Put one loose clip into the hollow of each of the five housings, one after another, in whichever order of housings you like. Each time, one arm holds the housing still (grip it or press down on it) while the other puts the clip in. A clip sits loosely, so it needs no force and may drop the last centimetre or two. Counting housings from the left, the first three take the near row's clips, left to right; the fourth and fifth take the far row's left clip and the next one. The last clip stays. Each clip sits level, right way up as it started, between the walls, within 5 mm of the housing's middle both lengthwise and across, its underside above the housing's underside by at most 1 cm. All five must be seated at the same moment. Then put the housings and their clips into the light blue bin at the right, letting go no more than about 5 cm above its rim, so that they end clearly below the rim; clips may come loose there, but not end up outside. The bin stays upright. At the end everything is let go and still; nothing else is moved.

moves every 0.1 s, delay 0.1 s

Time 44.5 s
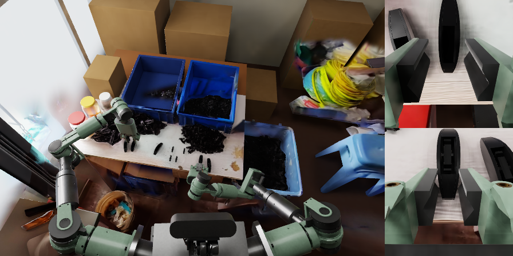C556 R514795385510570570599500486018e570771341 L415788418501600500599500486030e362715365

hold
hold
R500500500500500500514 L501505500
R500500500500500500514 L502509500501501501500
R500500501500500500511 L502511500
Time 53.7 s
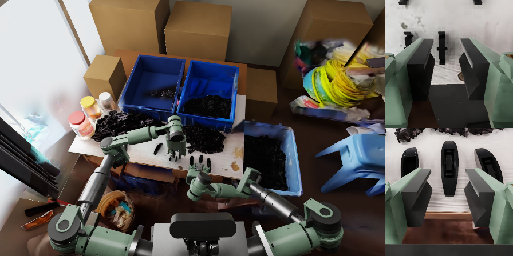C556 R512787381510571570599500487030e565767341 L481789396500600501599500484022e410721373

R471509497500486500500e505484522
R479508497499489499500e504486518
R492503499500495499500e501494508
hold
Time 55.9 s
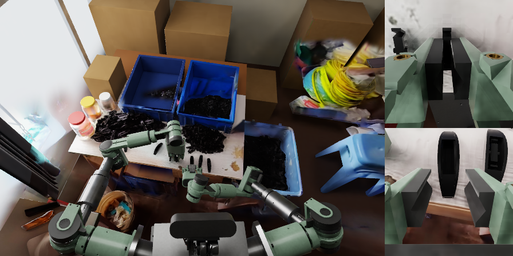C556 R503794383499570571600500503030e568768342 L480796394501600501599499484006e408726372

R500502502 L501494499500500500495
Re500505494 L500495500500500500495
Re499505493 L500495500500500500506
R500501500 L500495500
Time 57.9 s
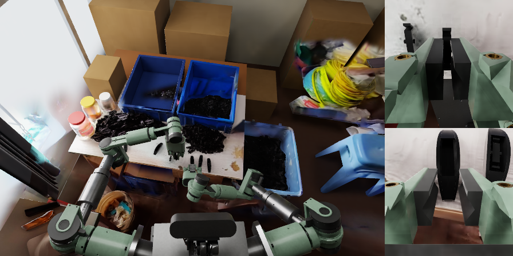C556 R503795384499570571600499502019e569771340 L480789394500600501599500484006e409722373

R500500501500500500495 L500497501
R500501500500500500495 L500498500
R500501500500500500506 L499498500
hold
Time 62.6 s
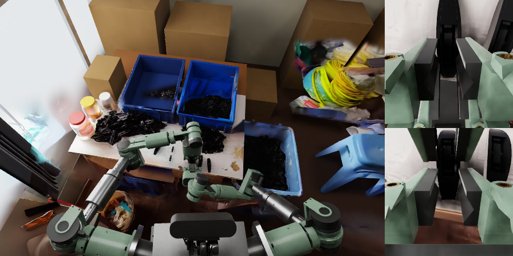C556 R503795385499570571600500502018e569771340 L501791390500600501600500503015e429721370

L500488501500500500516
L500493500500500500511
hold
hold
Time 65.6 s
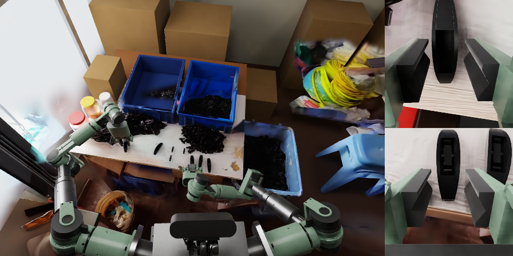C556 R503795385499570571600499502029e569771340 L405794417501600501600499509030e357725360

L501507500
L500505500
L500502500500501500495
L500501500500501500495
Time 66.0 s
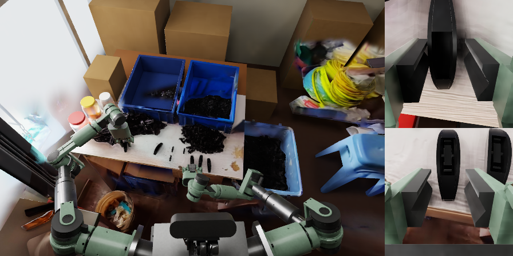C556 R503795385499570571600499502029e569771340 L405796417501600501600499508030e357726359

L500500500500500500493
L500500500500500500493
L500500500500500500493
L500500500500500500493
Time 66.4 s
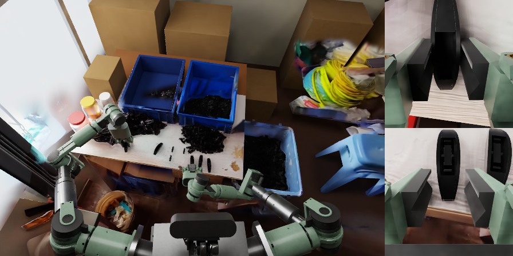C556 R503795385499570571600499502029e569771340 L405796417501600501600499508020e357727359

L500500500500500500493
L500500500500500500495
L500500500500500500495
L500495500500500500506
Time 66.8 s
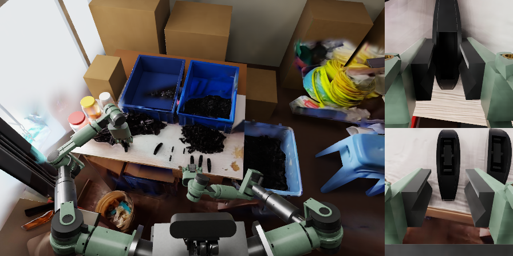C556 R503795385499570571600499502029e569771340 L405796417501600501600499508018e357726359

L500491500
L499494500
R499494498 L500493500
R499489496 L500490500
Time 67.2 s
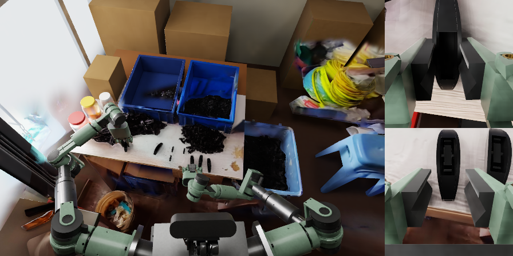C556 R503795384499570571600499502029e569771340 L405795416500600501600500508018e357726360

R500493496 L500493501
R500491497 L500493500
R500488496 L500491500
R499492497 L500493501
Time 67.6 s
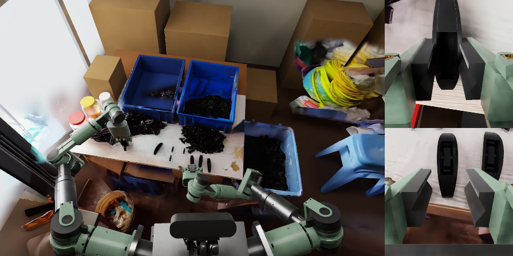C556 R503792383499570571600499502029e567769340 L405791416500600500600500507018e357724360

R499492497 L500493500
R499488496 L500491500
R499492497 L500493500
R499497499 L500497500
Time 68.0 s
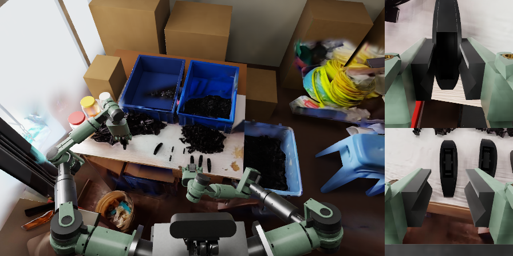C556 R503788381499570571600499502029e565768341 L405788417500600500600500507018e357723361

hold
Re499503496
Re499503496
hold
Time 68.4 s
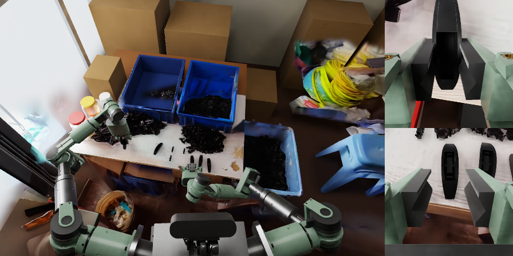C556 R502786381499570571600499502029e564767340 L405788417500600501600500507018e357722361

hold
hold
L510501500e507501503
L536504498499498500500e525505511
L568506494499497499500e546508518
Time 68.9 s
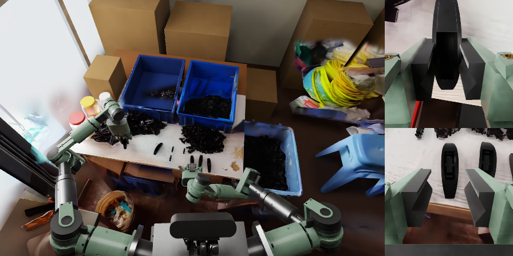C556 R502787381499570571600499502029e564767340 L408787417500600500600500509018e361723362

L594505487499497499500e565509521
L609503478499497499500e579508519
L612500468500497500500e584505513
L607498461501498501500e584502505
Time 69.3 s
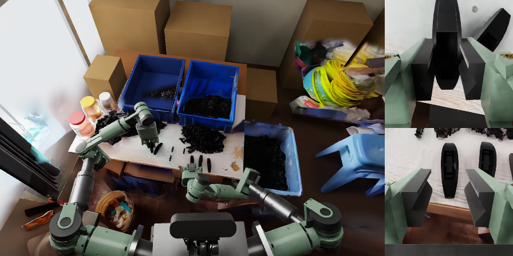C556 R502787381499570571600499502029e564768340 L449789410502600499599499516018e387726370

L592496459501498501500e575500499
L570496463e558499495
L541498477501500500500e534499495
L515499491e513500498
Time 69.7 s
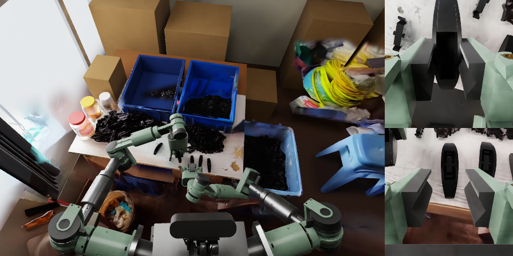C556 R502787381499570571600499502029e564768340 L485788396501600500598499519018e416726371

L503500498
hold
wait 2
L500505500
L500510500
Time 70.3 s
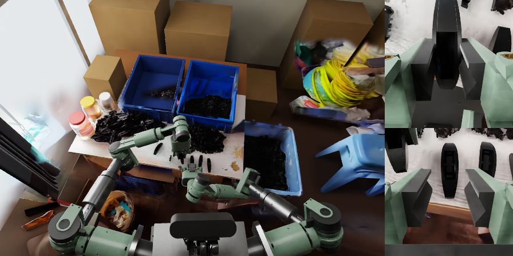C556 R502787381499570571600499502029e564768340 L487788395500600501598500520018e418727371

L500512500
L500512500
L501512500
L500511500
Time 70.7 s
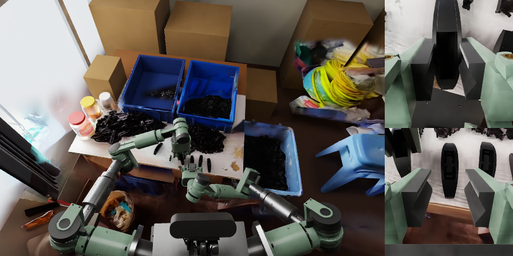C556 R502787381499570571600499502029e564768340 L487793395501600501598499520018e418729370

L500507500
L500505500
L500504500
L500502500500500500514
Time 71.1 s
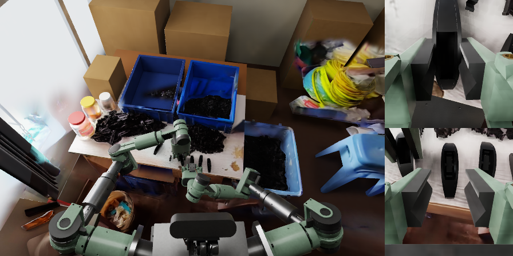C556 R502787381499570571600499502029e564768340 L487796395500600501598499520018e418730370

L500501500500500500514
L500501500500500500511
hold
hold
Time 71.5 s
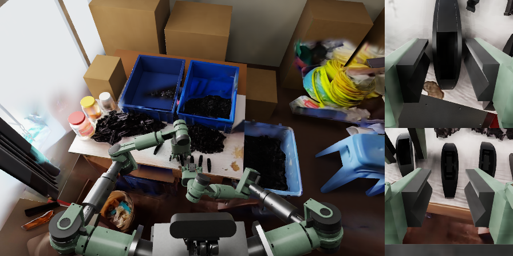C556 R502787381499570571600499502029e564768340 L487796395500600501598499520030e418731370

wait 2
L500494500
L500488500
L500486500
L499486500
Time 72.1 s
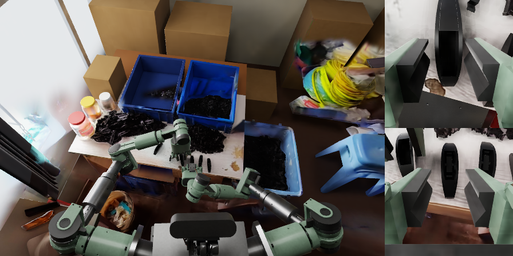C556 R502787381499570571600499502029e564768340 L486794395500600501598500520030e418729370

L499486500500500500495
L500487500500500500495
L500493501500500500493
L500498500
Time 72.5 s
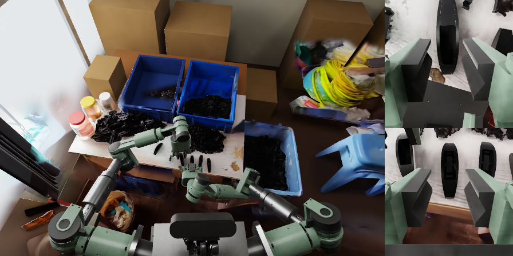C556 R502787381499570571600499502029e564768340 L487789395500600501598500520025e418727371

hold
hold
hold
L496500501500503500500e497500501
L486501503500511500500e487502501
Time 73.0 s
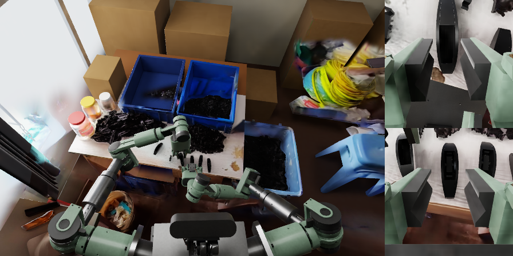C556 R502787381499570571600499502029e564768340 L486788395500600501598500519023e417727371

L475503505500518500500e477505502
L470504505500520500500e472506501
L472504504500518500500e474505501
L481503502500512500500e483504500
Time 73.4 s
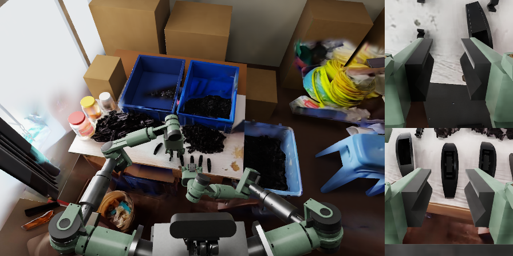C556 R502787381499570571600499502029e564768340 L476789397500600501600500492023e409728372

L492501500500504500500e494502500
hold
hold
hold
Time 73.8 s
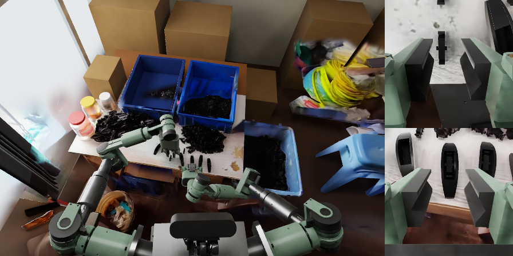C556 R502787381499570571600499502029e564767341 L472789397500600501599500485023e405729372

hold
R492502504500497500500e502497505
R475506513500489500500e507490517
R464509516500484500500e510484525
R473507513500488500500e509486521
R489503506500495500500e504493509
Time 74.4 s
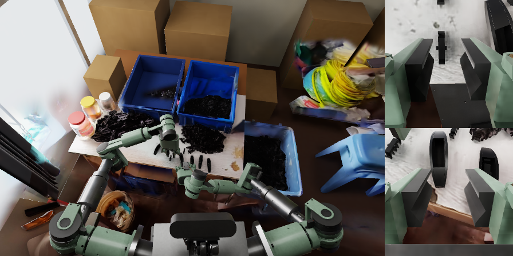C556 R491790385487571569598500518029e566764346 L472789397500600501599500485023e405729372

R498501501
hold
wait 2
R500501501 L498505499
R500503502 L497509499500501500500
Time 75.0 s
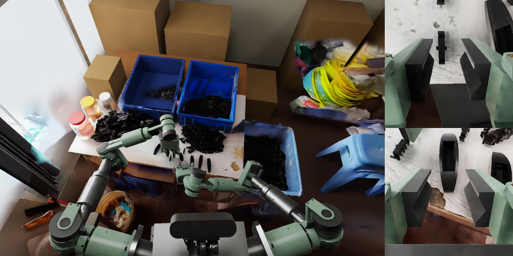C556 R490790386485571569598500521029e567763348 L472790397501600501599500485023e405729371

R500503502 L497511498
R500503502e500510489 L497511498
R500504502e499512487 L498509499
R501505502 L499508500
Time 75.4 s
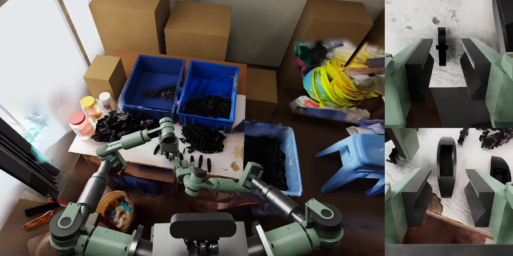C556 R490791387486570570598499521029e568764347 L472794396501600501599499484023e403732370

R500504501 L499506500
R500503502 L500505500
R500503502 L500503500500501500495
R500502501e499507492 L500501500500501500495
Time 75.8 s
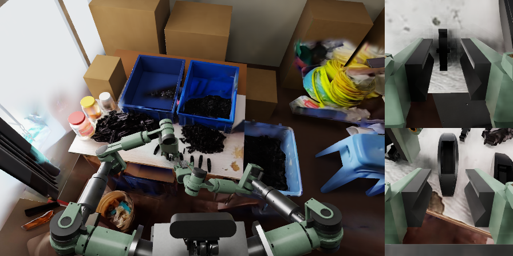C556 R490792388485571569598500521029e568766345 L471796396501600501599499484023e403733370

R500502501e499507491 L500500500500500500493
R499503501 L500500500500500500493
R499502502 L500500500500500500493
R500502502 L500500500500500500495
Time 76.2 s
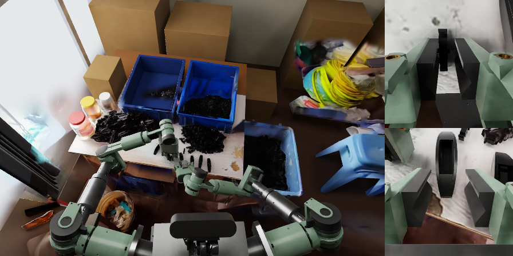C556 R490793388486570570598500521029e568768343 L471796396501600501599499483012e403733370

R500502501 L501497499500500500495
R500502501 L501494499500500500495
L501496500500500500495
R500501501e499504494 L501495500500500500495
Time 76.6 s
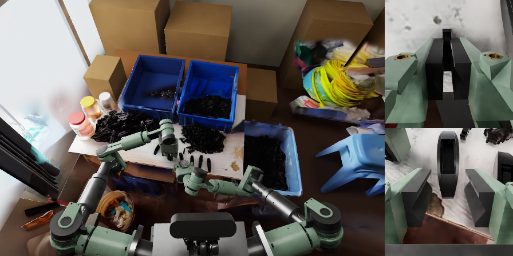C556 R489794389485571569598500521029e568768343 L471796396500600501599500483006e403733370

Re499504494 L500494500500500501495
R500502501 L499494500500500500506
L500495500
L500496500
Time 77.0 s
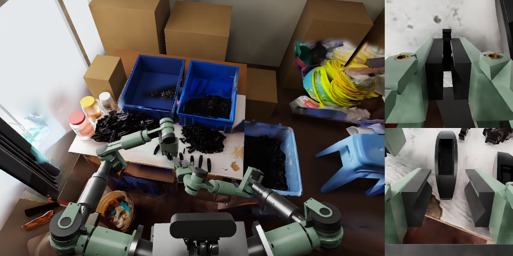C556 R490795389486570570598500521029e568769342 L471793396500600501599500483006e404731371

R500501501 L500495500
L499496500
L500496500
L500497500
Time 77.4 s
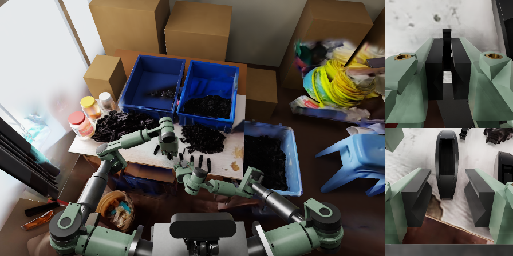C556 R490795389485570569598500521029e569769341 L471792396500600501599500483006e404731371

R500501501 L500497501
L500498501
R500500500500500500495 L500498500
R499500500500500500495 L500498500
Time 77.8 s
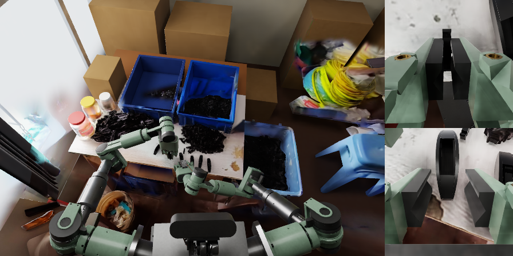C556 R489795389485570569598500521029e569769341 L471791396501600501599500483006e404730371

R500501501500500500495 L499497500
R500501501500500500493 L499497500
R500501500500500500493 L500498500
R500501500500500500493 L500498500
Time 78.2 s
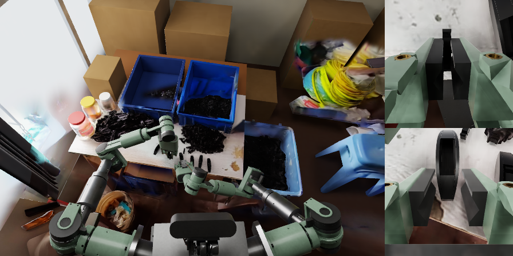C556 R489795390485570569598500521021e569769341 L471790396500600501599500483006e404729371

R500500501500500500493 L500497500
R500500501500500500495 L500497500
R499501500500500500493e499503496 L500498500
R500501500500500500506e499503496 L500498500
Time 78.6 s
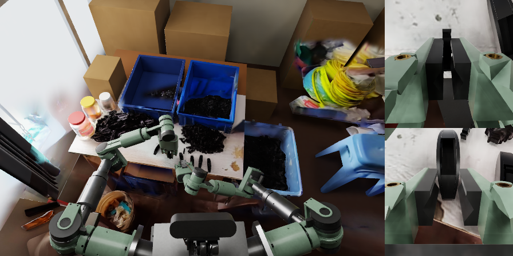C556 R489795390485570570598500521018e569769341 L471789396500600501599500483006e404729371

hold
hold
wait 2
L505500500500496500500e506500500
L516502501500488500500e517501499
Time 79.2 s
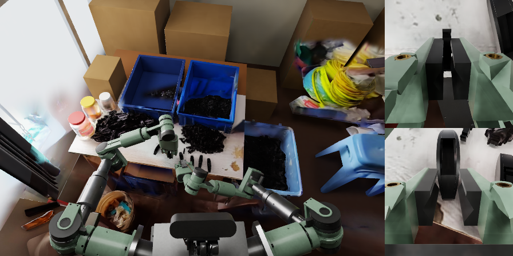C556 R489795390485570570598500521018e569770341 L471788396500600501599500484006e405729371

L528504501500482500500e529501497
L534505499500479500500e534501496
L531504497500481500500e532501495
L521502497500488500500e521501496
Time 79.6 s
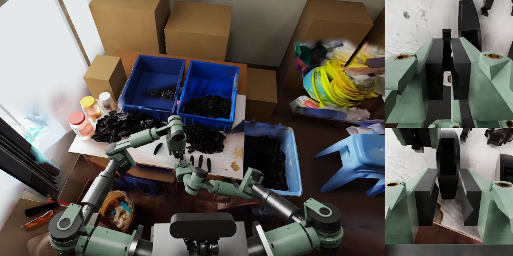C556 R489795390485570570598500521018e569770341 L482790396500600501599500513006e414729371

L508501499500496500500e509500498
hold
hold
hold
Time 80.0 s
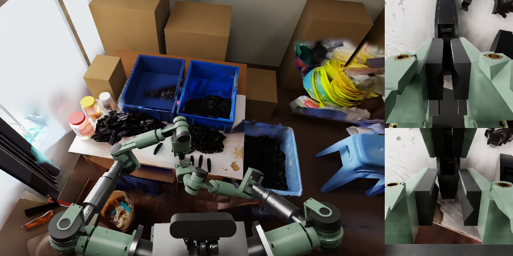C556 R489795390485570570598500521018e569770341 L487790395500600501598500520006e419730370

hold
L500501500
L500502500
L499502500500499500500
L499502500
L499502500
L500503500
L500503500
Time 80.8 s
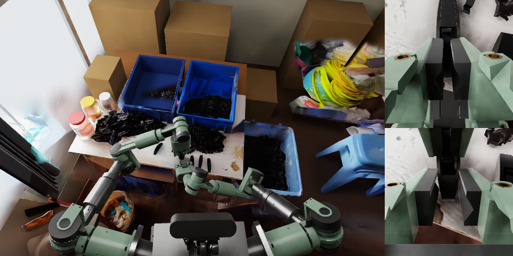C556 R489795390485570570598500521018e569770341 L486791396500600501598500520006e419730370

L500502500
L500503500
L500502500
hold
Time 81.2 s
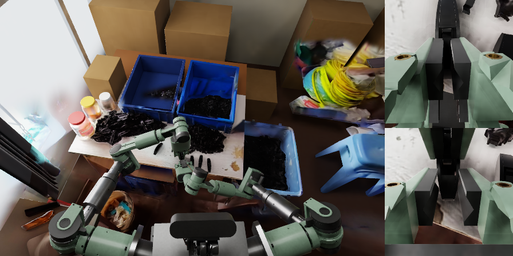C556 R489795390485570570598500521018e569770341 L487791396501600501598499521006e419730370

hold
hold
hold
L501500499
hold
L501500499
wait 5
L501500499
L502500498
hold
hold
hold
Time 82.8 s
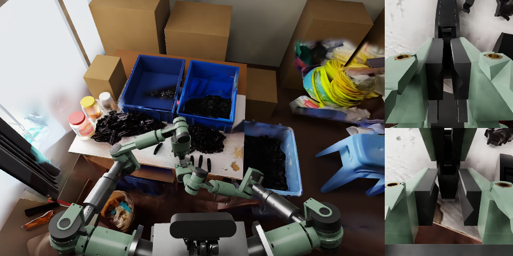C556 R489795390485570570598500521018e569770341 L487792395500600501598499521006e419730370

hold
L500500500500500500514
L500500500500500500511
L500500500500500500508
hold
